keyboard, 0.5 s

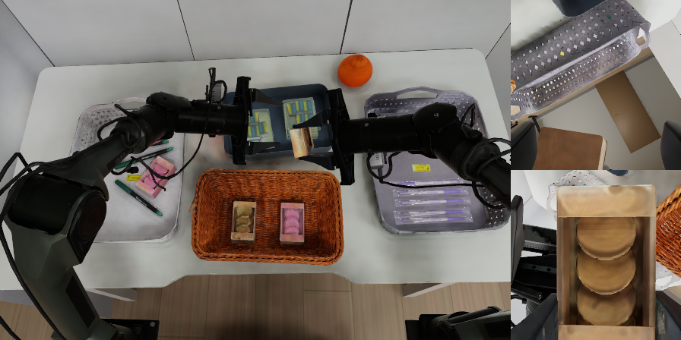R 55 634 331, -81 54 22, 15 57 -81, 50. L -2 678 393, 85 49 19, 9 -48 87, 71. Camera 864, -5 92 40, 100 6 0

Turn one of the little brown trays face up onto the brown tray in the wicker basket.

R> a29 r4 s25 i3 q10 l8 x10 L> a70 f17 w15 k8 q6 j8 x1
